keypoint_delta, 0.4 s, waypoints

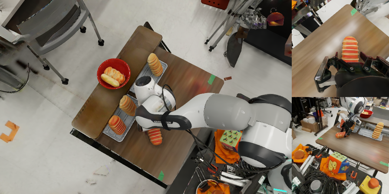R 43 1182 199, 16 88 -44, -96 3 -29, 88. Camera 1204, 0 95 31, 100 0 0

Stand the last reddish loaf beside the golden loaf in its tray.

R497505503490504502499499503
